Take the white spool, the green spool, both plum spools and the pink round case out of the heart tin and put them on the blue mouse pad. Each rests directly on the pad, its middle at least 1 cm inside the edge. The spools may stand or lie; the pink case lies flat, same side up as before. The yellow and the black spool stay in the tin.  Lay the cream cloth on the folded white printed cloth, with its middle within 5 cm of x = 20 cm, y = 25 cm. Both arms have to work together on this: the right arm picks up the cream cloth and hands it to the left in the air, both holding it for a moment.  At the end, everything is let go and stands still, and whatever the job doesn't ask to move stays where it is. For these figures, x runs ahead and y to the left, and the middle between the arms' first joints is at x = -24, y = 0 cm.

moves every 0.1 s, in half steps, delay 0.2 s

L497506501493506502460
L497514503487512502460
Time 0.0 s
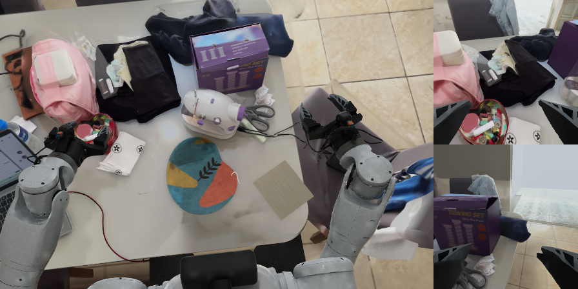C571 R561753368464526590593503536079e564780249 L411754352514558580599499484073e382737227

L492522506479518505461
L490528505475522506480e462366531
L483530507473524510492e468328542
L479536505472524514500
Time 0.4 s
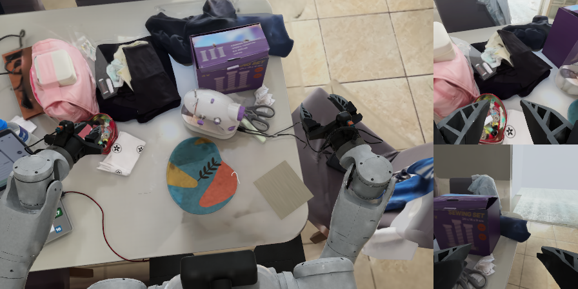C571 R561753368464526590593503536079e564780249 L411757353523567571596497472029e379724232

L485538505470526513500
L483536505472524514500e528354584
L481534506473524516500e539372588
L470534500474524521500
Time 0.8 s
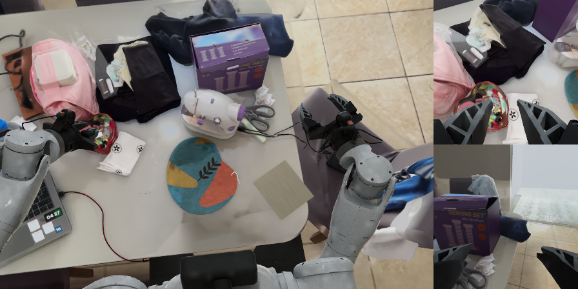C571 R561753368464526590593503536079e564780249 L409764355529582549588498452028e380695246

L481534506477524517500
L487532508477524517500
L487532508476526519500
L487530508478526520500
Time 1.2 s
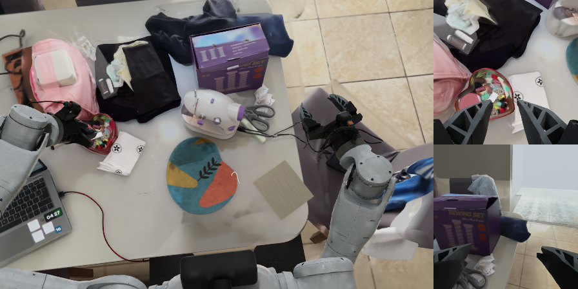C571 R561753368464526590593503536079e564780249 L406770355525592531579499439028e387681261

L487530508480526521500
L487530508482526521500
L488532509482526521500
L487534506481524523500
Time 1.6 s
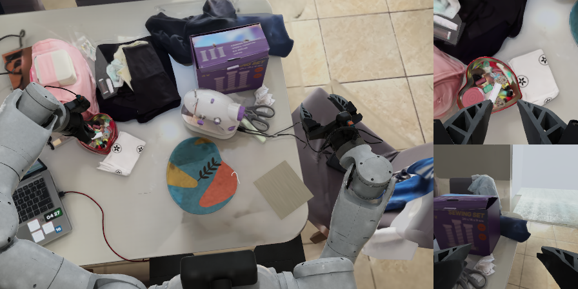C571 R561753368464526590593503536079e564780249 L404776356516598513566500425028e397678276

L487534506483524524500
L488532504485526524500
L490530503488522521500
L493528502492516516500
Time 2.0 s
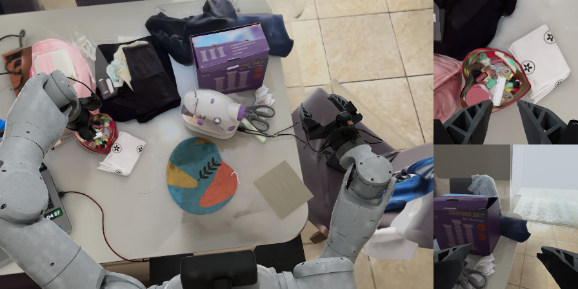C571 R561753368464526590593503536079e564780249 L401783358498600499549500413028e406680288

L493524502494512511500
L493518502495510509500
L496514501495506507500
L497514501496506505500
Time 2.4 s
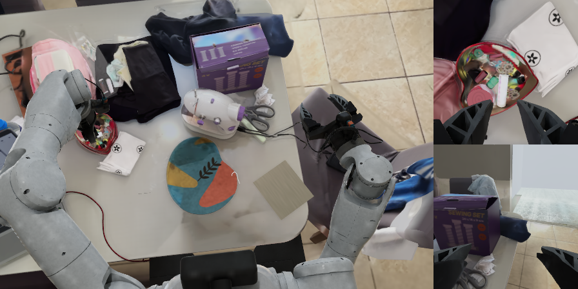C571 R561753368464526590593503536079e564780249 L400787358490599496542500409028e411682292

L496514501497506508500
L496516501497508508500
L496512499498506506500
L498506499
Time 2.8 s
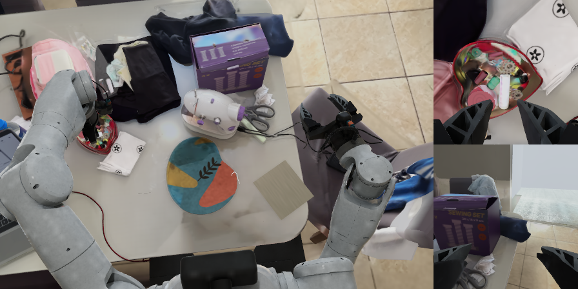C571 R561753368464526590593503536079e564780249 L400789359486599495538500408028e413683294

hold
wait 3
L498506499
L500512500
L500512500
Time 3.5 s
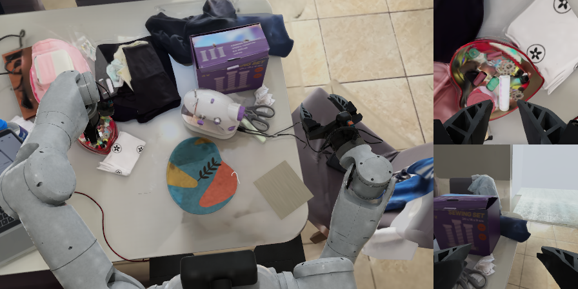C571 R561753368464526590593503536079e564780249 L400790359485599494537500407028e414684295

L501512503
L503512503501502498500
L504510501
L503510503
